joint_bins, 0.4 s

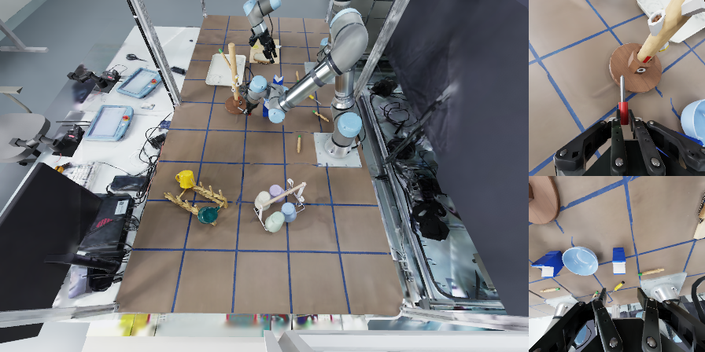R joints 93 -84 99 -78 -81 17, 381 -180 216, -48 14 -86, -28 -96 0, 64. L joints -91 -107 -122 -27 71 32, 535 143 67, 22 -33 -92, -58 -80 15, 19. Camera 447 1137 1015, -2 -49 -87, -100 -1 3

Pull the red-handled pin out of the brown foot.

128 128 128 128 128 128 186 128 129 129 126 130 129 1
